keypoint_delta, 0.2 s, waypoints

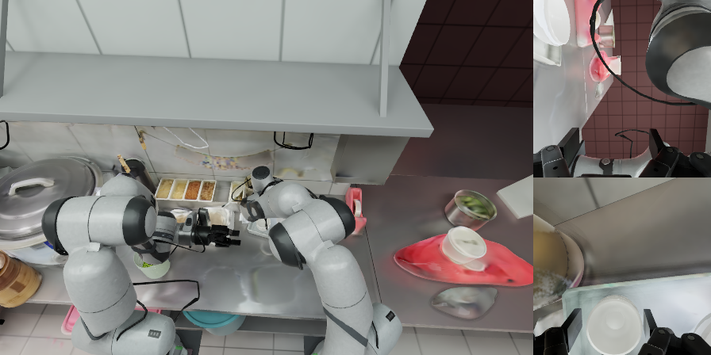R 19 1097 746, 8 98 20, 91 1 -41, 67. L -91 945 498, 100 1 -7, 1 -100 -3, 76. Camera 1144, 1 76 65, 100 -2 0

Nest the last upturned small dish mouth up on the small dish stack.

R499485495506501498498499502 L500500500499504500500495500
